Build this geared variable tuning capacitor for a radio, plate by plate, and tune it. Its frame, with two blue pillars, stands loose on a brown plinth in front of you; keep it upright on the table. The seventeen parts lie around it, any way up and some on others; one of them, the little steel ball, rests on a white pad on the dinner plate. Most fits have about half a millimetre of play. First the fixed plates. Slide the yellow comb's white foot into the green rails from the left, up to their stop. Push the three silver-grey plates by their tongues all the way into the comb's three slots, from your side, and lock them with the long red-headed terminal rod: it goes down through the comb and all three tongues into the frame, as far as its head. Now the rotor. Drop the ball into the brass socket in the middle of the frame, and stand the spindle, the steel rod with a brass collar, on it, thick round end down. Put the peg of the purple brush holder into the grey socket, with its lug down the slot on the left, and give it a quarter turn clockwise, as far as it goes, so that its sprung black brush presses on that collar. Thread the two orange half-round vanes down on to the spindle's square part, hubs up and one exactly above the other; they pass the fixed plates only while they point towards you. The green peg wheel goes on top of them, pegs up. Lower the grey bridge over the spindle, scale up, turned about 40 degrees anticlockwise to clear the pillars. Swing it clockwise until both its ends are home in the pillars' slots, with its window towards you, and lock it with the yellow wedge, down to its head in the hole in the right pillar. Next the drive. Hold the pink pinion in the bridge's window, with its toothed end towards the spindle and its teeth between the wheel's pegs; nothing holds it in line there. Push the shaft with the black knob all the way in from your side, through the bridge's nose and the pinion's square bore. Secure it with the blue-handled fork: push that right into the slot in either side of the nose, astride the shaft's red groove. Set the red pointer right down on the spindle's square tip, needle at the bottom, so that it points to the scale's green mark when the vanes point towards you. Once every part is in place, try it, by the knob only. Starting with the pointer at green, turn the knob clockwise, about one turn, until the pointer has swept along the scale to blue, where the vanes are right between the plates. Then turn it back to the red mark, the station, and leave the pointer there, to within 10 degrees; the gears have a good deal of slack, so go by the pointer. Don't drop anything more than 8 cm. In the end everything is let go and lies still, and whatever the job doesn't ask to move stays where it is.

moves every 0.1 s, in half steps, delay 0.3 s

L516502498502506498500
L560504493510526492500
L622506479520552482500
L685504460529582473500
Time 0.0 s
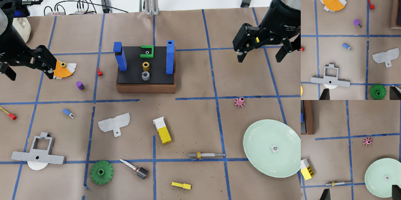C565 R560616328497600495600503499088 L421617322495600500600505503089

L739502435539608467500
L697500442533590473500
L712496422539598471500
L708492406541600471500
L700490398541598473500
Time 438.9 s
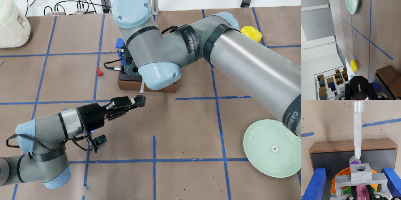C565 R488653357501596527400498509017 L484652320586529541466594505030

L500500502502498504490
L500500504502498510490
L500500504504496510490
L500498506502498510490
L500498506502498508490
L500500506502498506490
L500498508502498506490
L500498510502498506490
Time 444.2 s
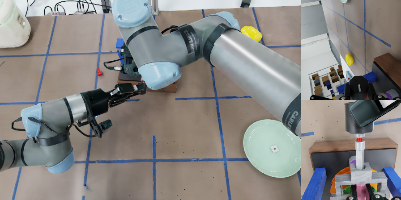C565 R488653357501596527400498509017 L485652331583534544459591506030

L502500510
L502500510
L500500510
L500500508
L500500508
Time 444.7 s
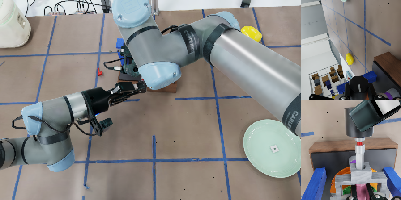C565 R488653357501596527400498509017 L485652333583534544459591506030

L500500508
L502500508
L502500508
L502500508
L502500508
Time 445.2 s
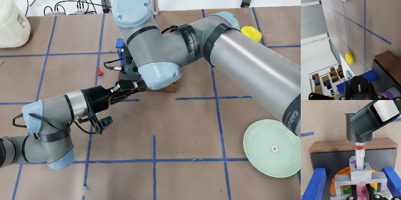C565 R488653357501596527400498509017 L485652334583534544459591506030

L500500510
L500500510
L500500510
L500500500
hold
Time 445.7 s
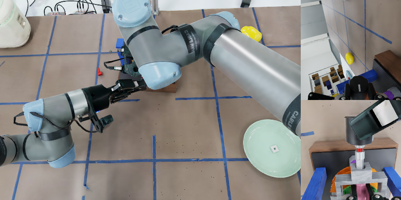C565 R488653358501596528400498509017 L486652335583534544459591506030

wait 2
L498500496
L498500494
L498500492
L500500492
L500500492
L500500496
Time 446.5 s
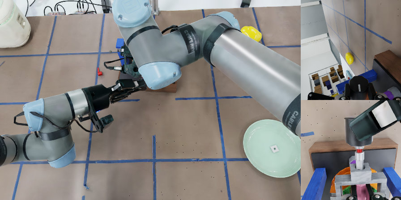C565 R488653358501596527400498509017 L486652335583534544459591506030

hold
hold
hold
hold
L500498502
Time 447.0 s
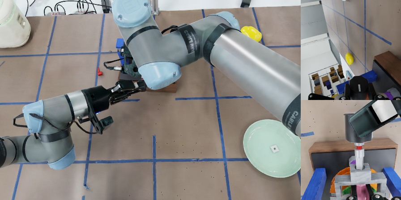C565 R488653357501596527400498509017 L486652334583534544459591506030

L500496506
L500496512
L502496518
L502498522
L503498524
L503500526
R500502496 L500500500
R500502496 L500500500
R500502496 L500500496
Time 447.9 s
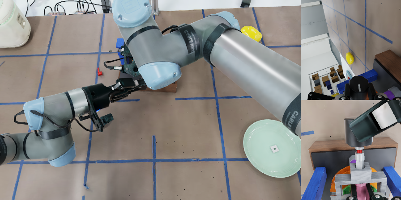C565 R488653358501596528400498509017 L486652336583534544459591506030

L500500496
hold
hold
hold
L500498498
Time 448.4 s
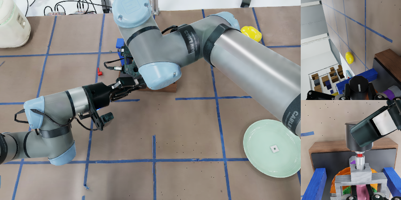C565 R488653358501596527400498509017 L486652336583534544459591505030

L500498496
L500498494
L500498492
L500500494
L500500494
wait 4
